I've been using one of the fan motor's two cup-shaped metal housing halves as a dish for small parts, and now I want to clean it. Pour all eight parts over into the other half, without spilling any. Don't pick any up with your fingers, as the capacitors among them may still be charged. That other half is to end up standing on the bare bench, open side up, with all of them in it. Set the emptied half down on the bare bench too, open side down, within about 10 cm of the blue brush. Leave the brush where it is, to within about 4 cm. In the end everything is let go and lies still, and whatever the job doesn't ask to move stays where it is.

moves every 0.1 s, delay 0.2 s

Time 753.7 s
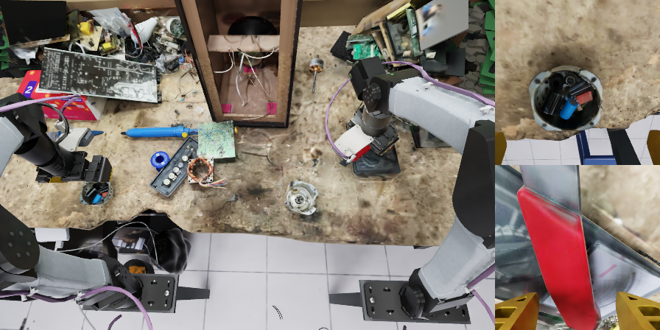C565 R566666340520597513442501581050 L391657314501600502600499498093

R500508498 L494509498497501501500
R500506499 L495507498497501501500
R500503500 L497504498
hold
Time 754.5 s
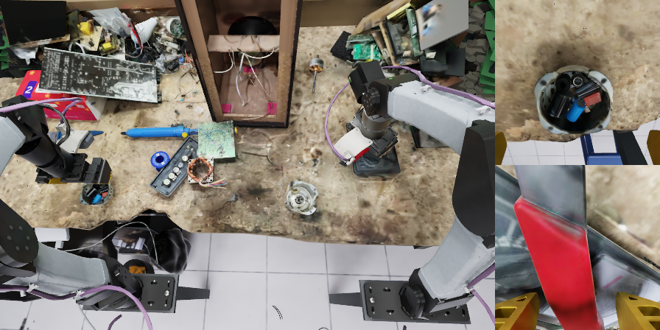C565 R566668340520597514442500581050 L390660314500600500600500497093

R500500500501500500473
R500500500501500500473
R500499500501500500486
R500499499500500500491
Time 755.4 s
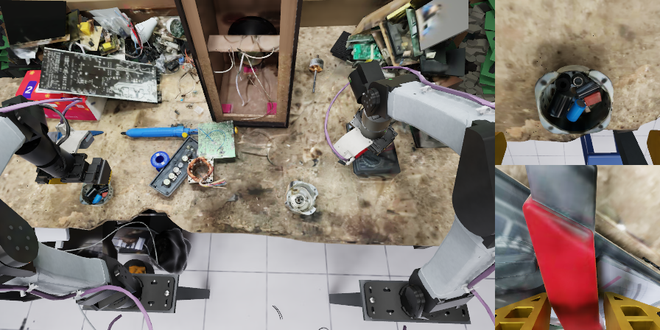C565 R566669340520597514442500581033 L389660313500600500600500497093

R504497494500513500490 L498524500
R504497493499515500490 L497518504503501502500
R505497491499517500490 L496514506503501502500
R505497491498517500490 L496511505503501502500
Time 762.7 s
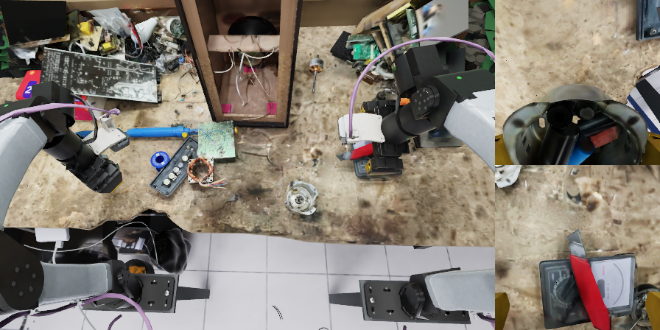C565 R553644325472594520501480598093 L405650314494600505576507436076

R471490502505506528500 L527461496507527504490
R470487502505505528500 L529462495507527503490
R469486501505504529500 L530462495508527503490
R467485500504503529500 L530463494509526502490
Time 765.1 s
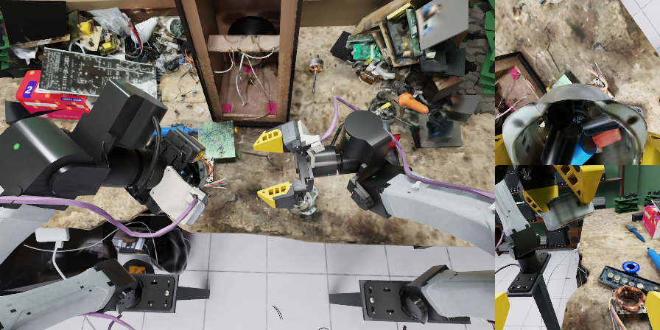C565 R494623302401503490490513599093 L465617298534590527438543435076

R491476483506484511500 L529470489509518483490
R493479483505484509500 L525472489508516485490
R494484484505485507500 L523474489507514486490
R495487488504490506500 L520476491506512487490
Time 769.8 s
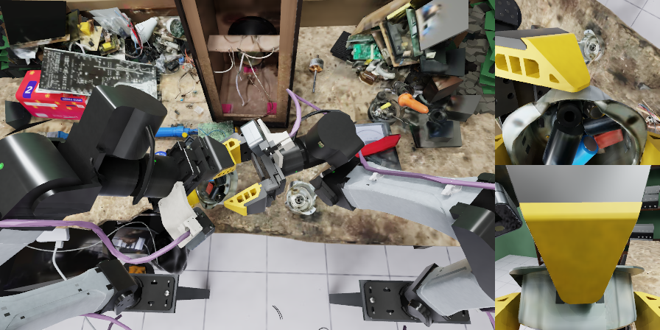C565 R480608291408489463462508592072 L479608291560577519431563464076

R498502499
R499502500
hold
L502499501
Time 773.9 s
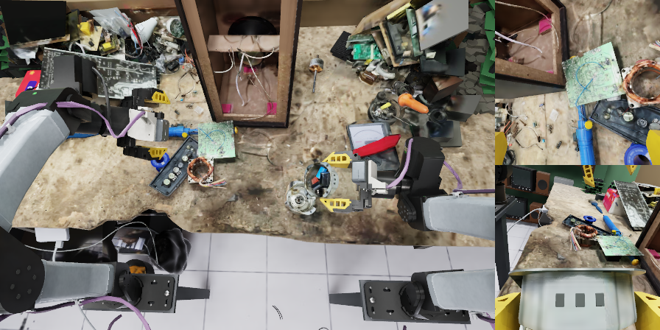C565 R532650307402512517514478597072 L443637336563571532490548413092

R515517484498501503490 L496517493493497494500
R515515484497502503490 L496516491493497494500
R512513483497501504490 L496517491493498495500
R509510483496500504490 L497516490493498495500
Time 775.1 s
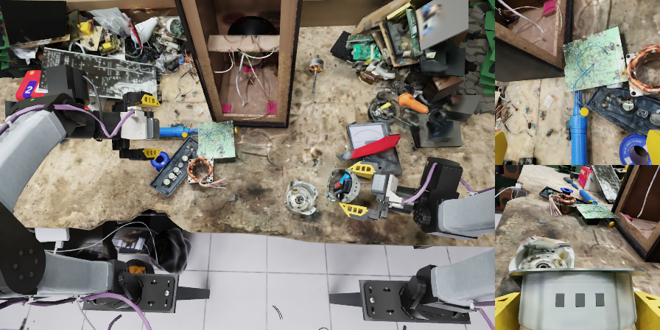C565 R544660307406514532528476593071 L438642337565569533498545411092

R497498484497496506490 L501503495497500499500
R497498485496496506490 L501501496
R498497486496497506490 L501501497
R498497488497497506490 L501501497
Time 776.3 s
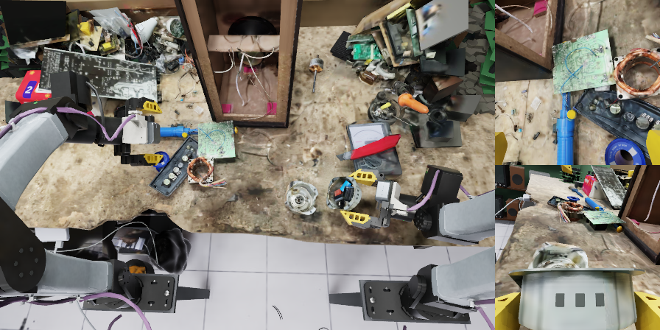C565 R544660302405509529526481594071 L439644335566569531499541409092

hold
hold
hold
hold
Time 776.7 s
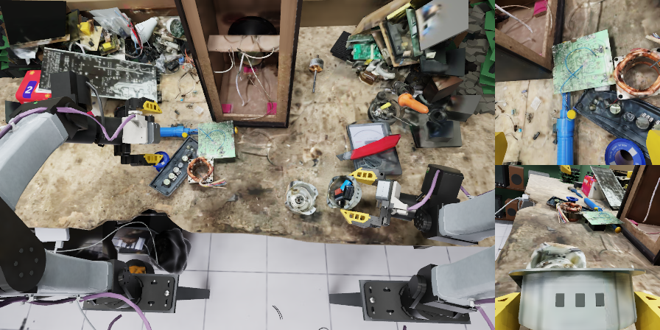C565 R544660303405509529527480594071 L439644335566569531499541409092

hold
R494501504497502494490
R488502507495505489490
R482505506495505484490
R480508505496505481490
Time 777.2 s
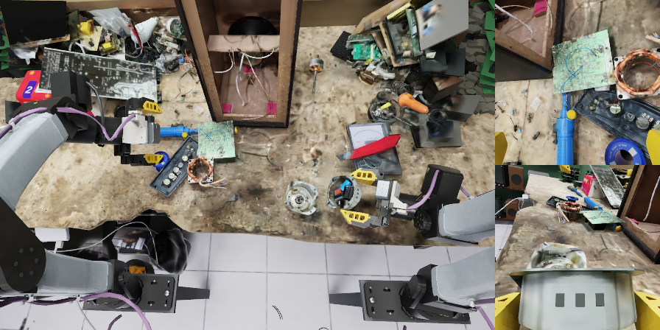C565 R542660302405512528526483595071 L439644335566569531499541409092

R484511506496504478490
R488513504494505477490
R493512506496505476490
R496509509499504476490
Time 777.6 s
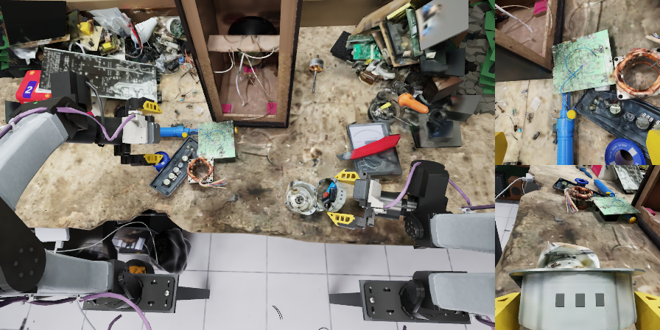C565 R535661301407526526522481596071 L439644335566569531499541409092

R499508510500503476490
R500507511502503477490
R501506510503502479490
R501504510503502481490
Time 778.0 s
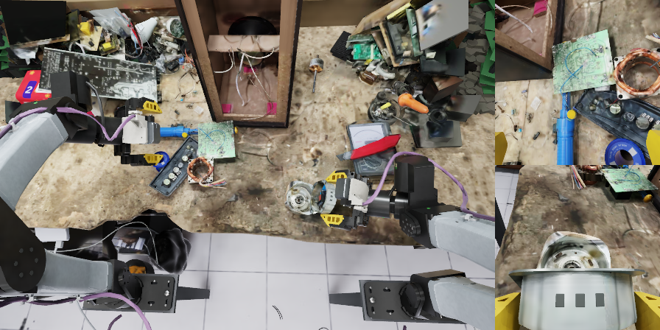C565 R532663301414545525519482597071 L439644335566569531499541409092

R501502511504502482490
R501502510504502482490
R502503508503502482490
R504503507502502481490
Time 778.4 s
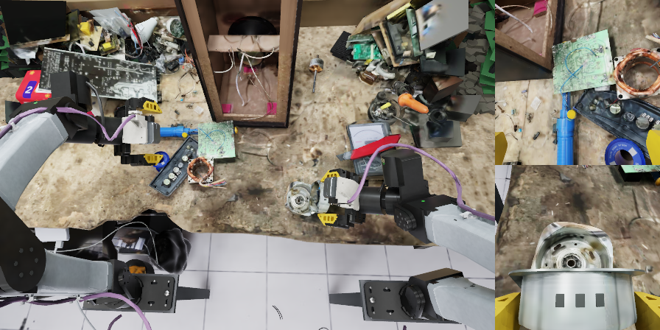C565 R530664302422558524514480597071 L439644335566569531499541409092

R505503506502503481490
R506502505502503481490
R506501505501503481490
R506500506501503480490
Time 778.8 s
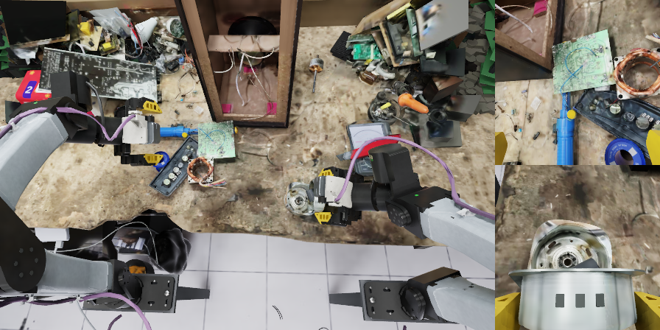C565 R529664303428566523511478597071 L439644335566569531499541409092

R507500506501503480490
R507500505501503481490
R507500506501503481490
R506500506501504481490
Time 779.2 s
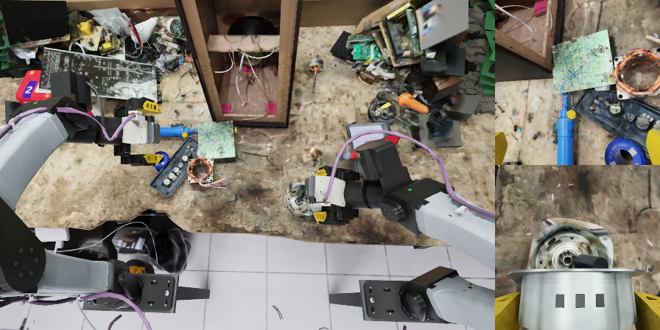C565 R528664303437575522507478597071 L439644335566569531499541409093

R505500506500504481490
R506500506501504481490
R506499506501504481490
R506499506501503481490
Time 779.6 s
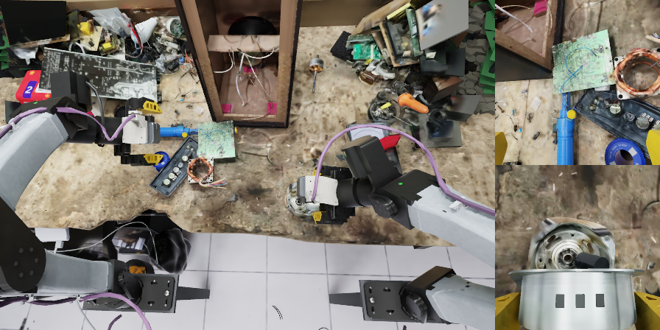C565 R527664303447582521504478597071 L439644335566569531499541409093

R506499506501503481490
R507499506501503482490
R507498504500503482490
R506497503500503482490
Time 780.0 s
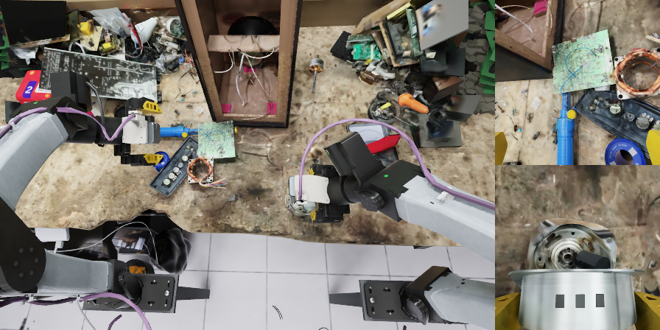C565 R525664303458589519501479598071 L439644335566569531499541409093

R506496503498504482490
R506495502497504482490
R506494502496505482490
R507494501496505482490
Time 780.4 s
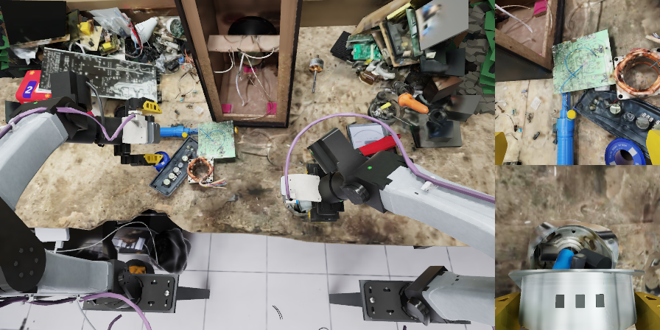C565 R524664303469594516499483598071 L439644335566569531499541409093

R507492501495506479490
R508491501494507477490
R507490500494508474490
R508489499493509472490
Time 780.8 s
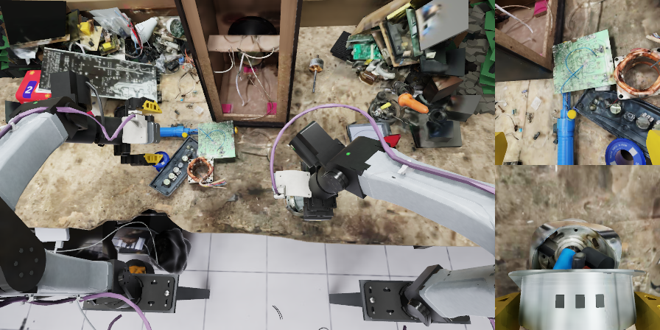C565 R522663304482598509501491600071 L439644335566569531499541409093

R509490499493509471490
R510490500493509470490
R512491500496507469490
R512491499497504469490
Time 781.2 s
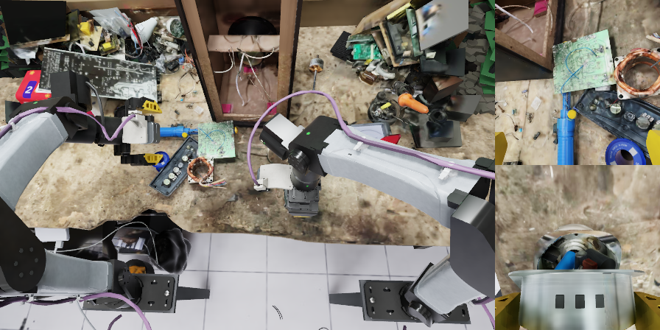C565 R518662305501600500508500600071 L439644335566569531499542409093

R513492499499501474490
R513492499501499479490
R513492500502498483490
R510492502502497485490
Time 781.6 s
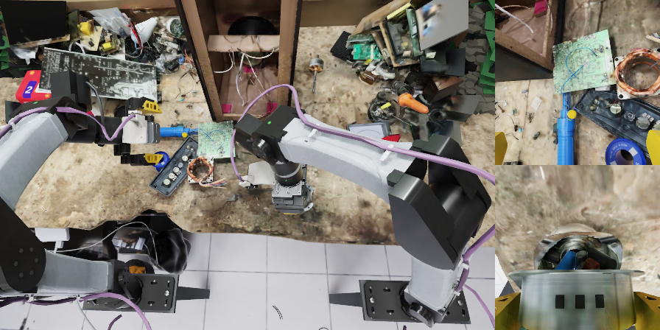C565 R516663306519598494514504599071 L439644335566569531499542409093

R507493503502497486490
R508493503502497488490
R510493501502497489490
R512492501502497490490
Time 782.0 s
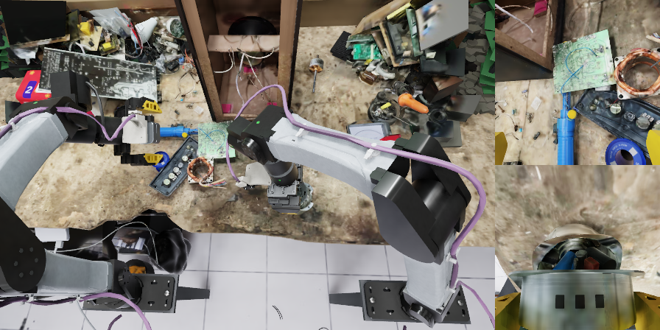C565 R515663306525597493514503599071 L439644335566569531499542409093

R511492501502497490490
R511492501502496490490
R512492501502496490490
R512493500501497491490
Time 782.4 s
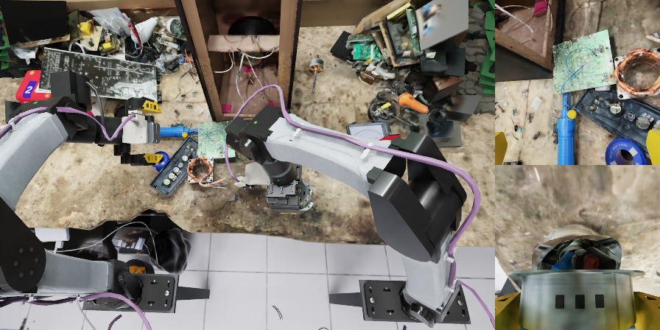C565 R515663306526596493515503599071 L439644335566569531499542409093

R511494500501498493490
R509496500500499495490
R505498500
R502499500
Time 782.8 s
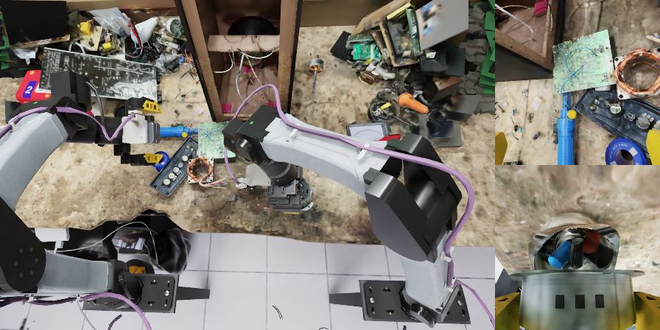C565 R517661306532595495512501599071 L439644335566569531499542409093

hold
hold
hold
R493489503503492501490
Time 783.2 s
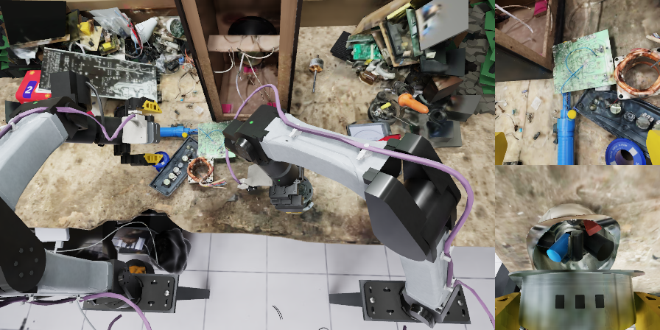C565 R518661306535594495512501599071 L439644335566569531499542409093

R488476506506485502490
R480474506507479501490
R476477504507475500490
R477484502506474497490
R478491500505474495490
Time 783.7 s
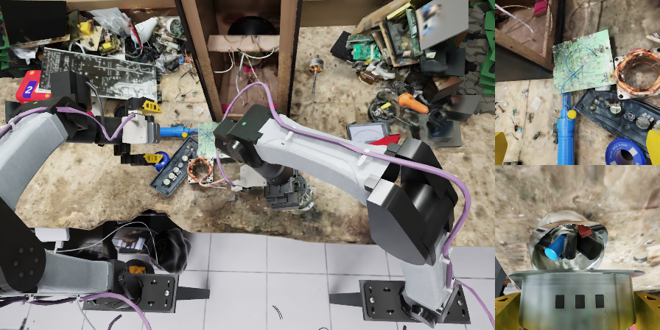C565 R513657307534594504499496600071 L439644335566569531499542409093

R478499500504474493490
R478505500503475492490
R478508499503475491490
R478509499504475491490
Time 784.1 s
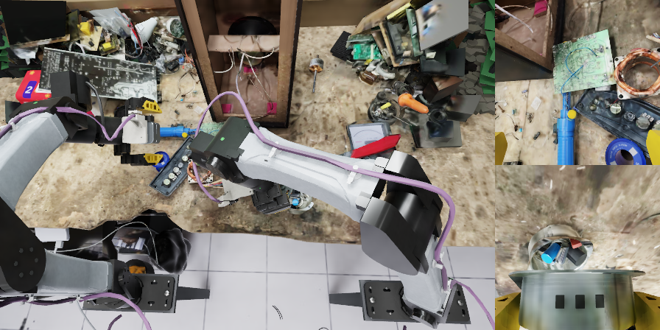C565 R505654306534592517474491596071 L439644335566569531499542409093

R478510499504475491490
R476512500504475491490
R474516501505475492490
R473519501505475493490
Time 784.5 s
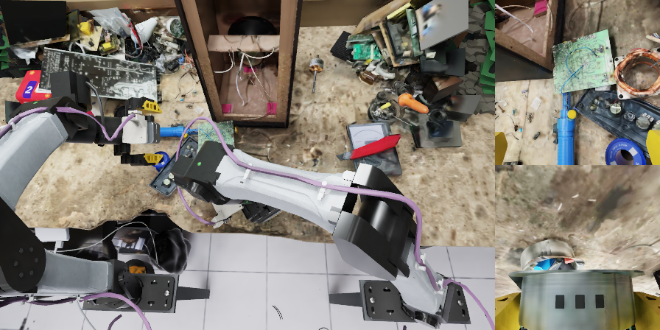C565 R499658304538588527451494587071 L439644335566569531499542409093

R477523501505479495490
R481523502504483496490
R486522503503486497490
R491520503503489497490
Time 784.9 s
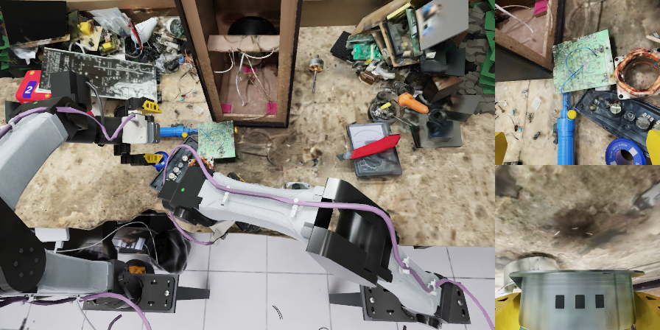C565 R492663302539584538432498574071 L439644335566569531499542409093

R495519503502493498490
R497518502502496499490
R499517502
R500517501501499500490
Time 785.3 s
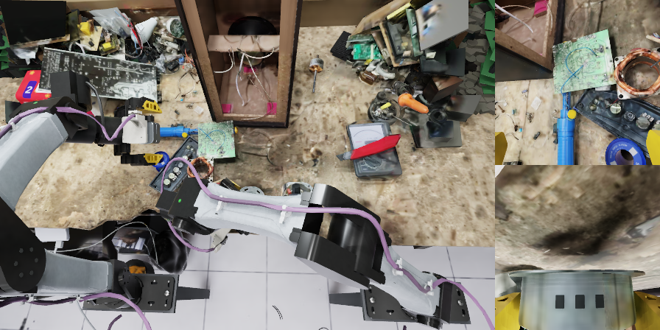C565 R490668302538583542426500568071 L439644335566569531499542409093

R500514501
R500513501
R501513501
R501513501
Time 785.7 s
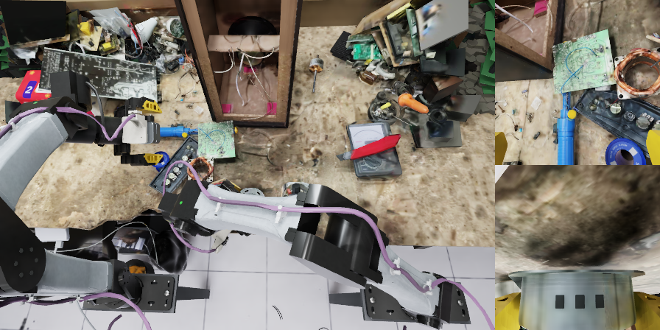C565 R490670302538582542426500568071 L439644335566569531499542409093

R501512501501499500490
R500510501
R500509501
R500509501
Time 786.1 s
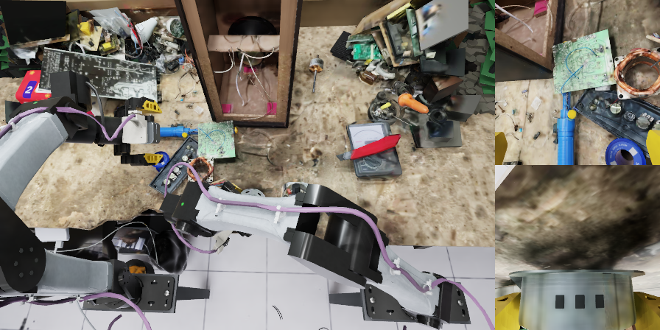C565 R491672302538582542426500568071 L439644335566569531499542409093

R500508501
R500508501
R500506501
R499504501
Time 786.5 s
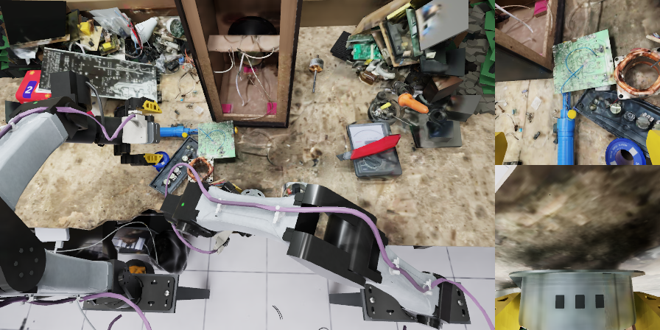C565 R491673302538582542426500568071 L439644335566569531499542409093

R499502501
hold
hold
hold
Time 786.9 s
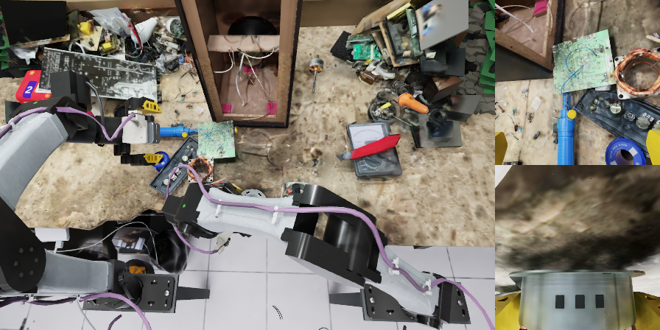C565 R491673302538582543426499567071 L439644335566569531499542409093

hold
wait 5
R500501499499500500516
R500501499499500500516
R500501499499500500511
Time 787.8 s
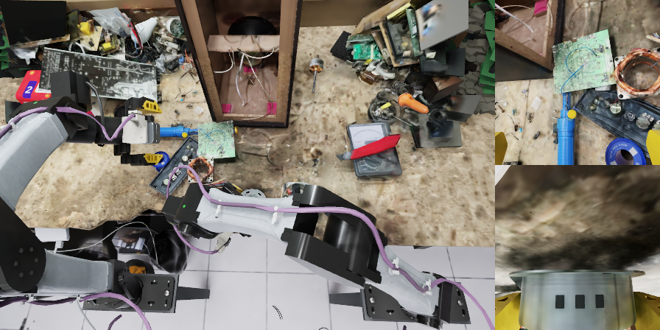C565 R491674302538581544425499567073 L439644335566569531499542409093

hold
R502499499
R502499499
R500488497497500501500
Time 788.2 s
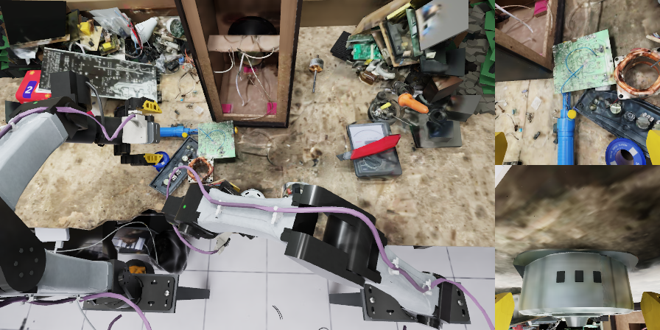C565 R490674302537582544425499566086 L439644335566569531499542409093

R499478496495500502500
R499463496494501504500
R497448497493501507500
R496439498494501509500
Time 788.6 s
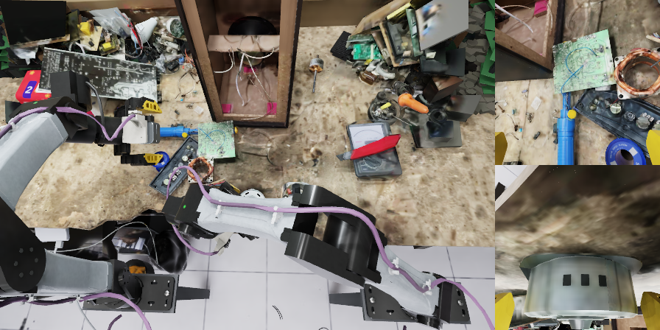C565 R490674301538583540425502566086 L439644335566569531499542409093

R507437507496505510500
R520441517498509509500
R528448522498512507500
R533455524499513507500
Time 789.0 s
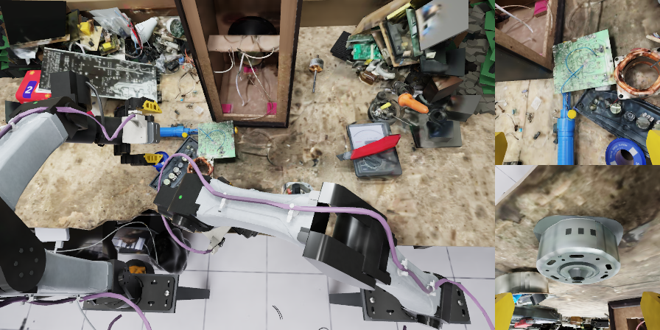C565 R489664301533587535426501567086 L439644335566569531499542409093

R536459522500514507500
R536462520500513507500
R540465518500514507500 L509500498498501501500
R541468517501515508500 L518500496495502502500
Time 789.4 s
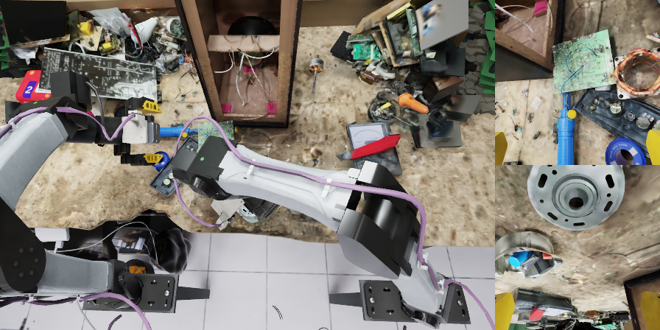C565 R498655309533590530436498577086 L439644335566569531499542409093

R541470515501515508500 L524500495493502502500
R540470514502516509500 L534500491490502504500
R540471513503516510500 L538503486486501505500
R540474511504516510500 L540504482484501506500
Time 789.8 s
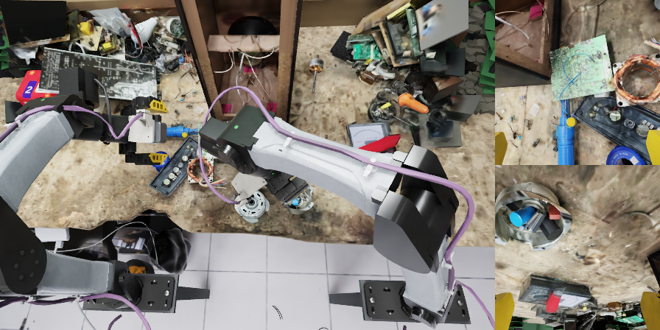C565 R511650315534591524447497585086 L443644335565571528495540409093

R540475510505517511500 L539505479483500508500
R538476510506518512500 L537507477483499509500
R536478510506517512500 L535510476483498510500
R536479508507518512500 L533513474484497511500
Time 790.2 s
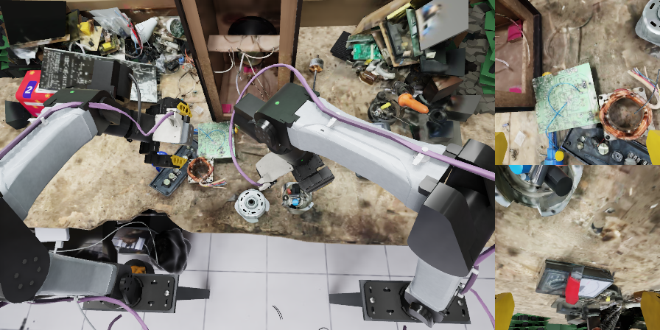C565 R527645318533592518463495593086 L458643330560578516486530405093

R536481506507518511500 L531515473484497513500
R535482505507517511500 L530517473485497513500
R535483503508517511500 L528518472486497514500
R535484501509518511500 L527520470487496515500
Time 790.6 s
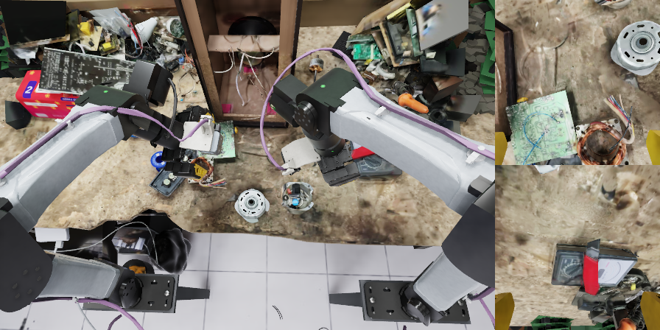C565 R539643319531594515477493597086 L469644323554584507482520404093

R534484500509517511500 L525521470489496515500
R532485499510517511500 L523524470491496516500
R530487499510517511500 L520525472492496516500
R527489498509516510500 L516525475494496515500
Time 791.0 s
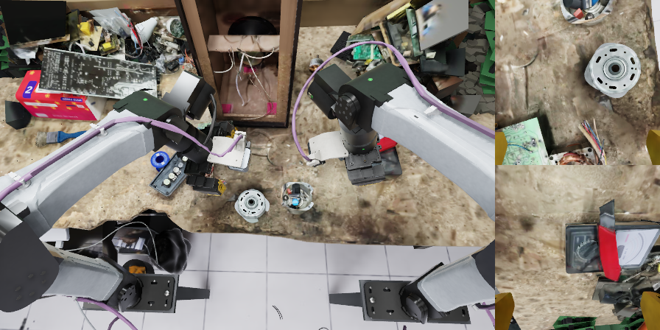C565 R552642318529595512494489599086 L480647314544590499478510403093

R519489500509513509500 L510522481495495512500
R514489500509511508500 L505521486497495510500
R511490500509509507500 L503522489497496509500
R511490500509509506500 L502524489497497508500
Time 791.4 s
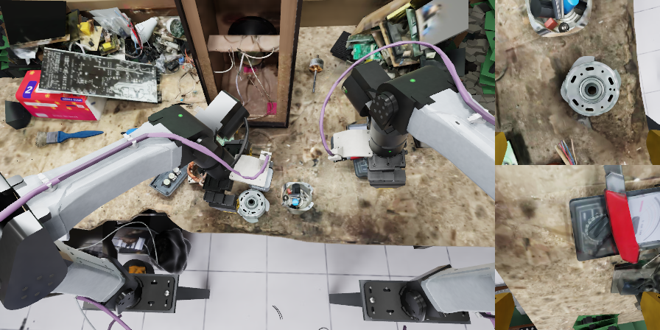C565 R561641315525596511509487599086 L486652306533594496477504403093

R510490501509509506500 L501525489497498508500
R508489502509508506500 L500523490498498507500
R505489503508507505500 L499521492498498506500
R502489504508505505500 L498522492498498505500
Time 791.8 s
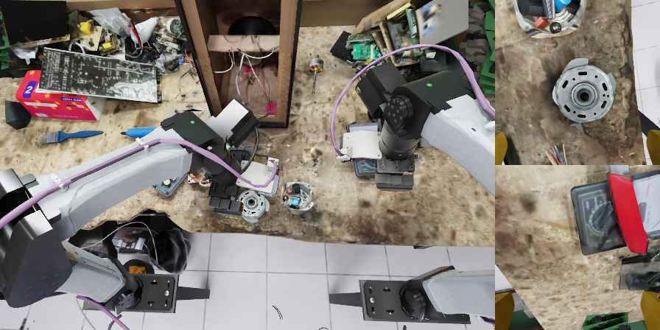C565 R565642314524596511514485598086 L487655304529596496478502402093

R500490504508504504500 L497523493498498505500
R500490504508504504500 L497525493498499504500
R500489505508504504500 L498523494498499504500
R500489505508504504500 L498520494498499504500
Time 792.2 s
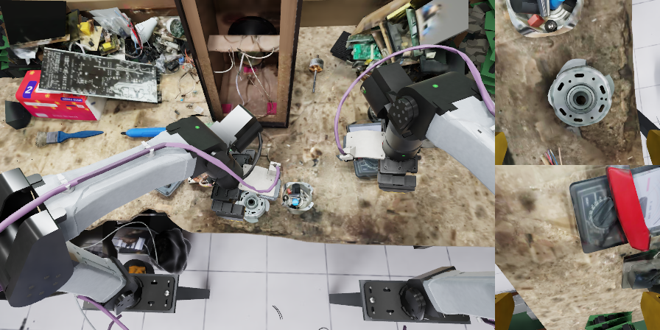C565 R566642313524596511516485598086 L488657303528596496479502402093

R500490504506503504500 L498517495498499504500
R500494503504502503500 L498515494498499504500
R499498502 L497515494498499504500
R499499502 L497515494498499504500
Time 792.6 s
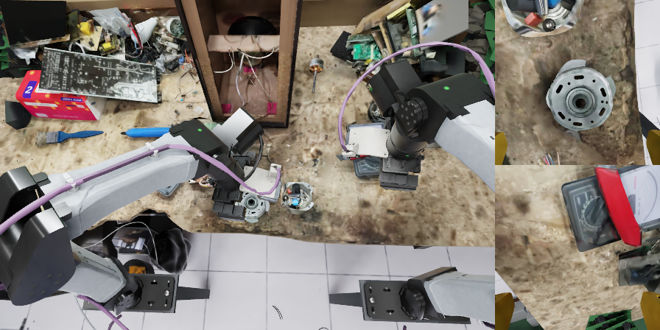C565 R566639314522596516519480596086 L488659303528596496479502402093

L497515494498500504500
L497513495498500503500
L498508497
L499503500
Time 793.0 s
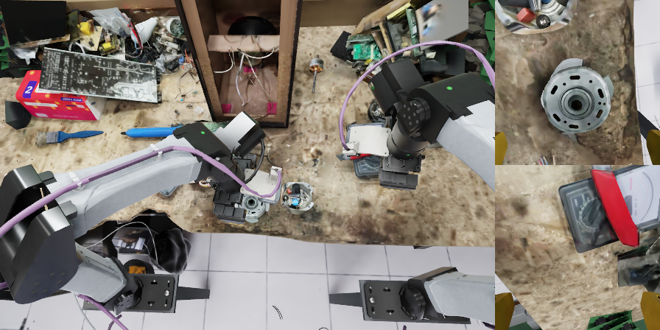C565 R566639314521596517520479596086 L487662301525597495479500402093

hold
hold
hold
hold
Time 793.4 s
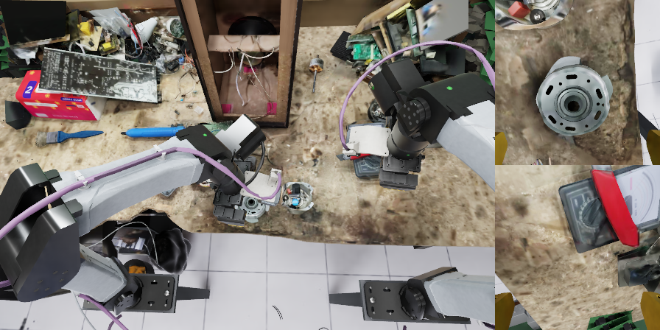C565 R566639314521596517520479596086 L487662301525597495480500402093

L501511500
L502520500
L503520500
L505519501
L507515503
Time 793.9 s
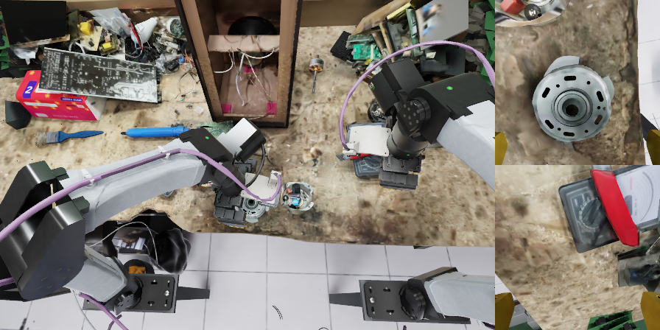C565 R566639314521596517520479596086 L487668301523597493480498402093

L506515503
L505513502
L505511502
L505509501
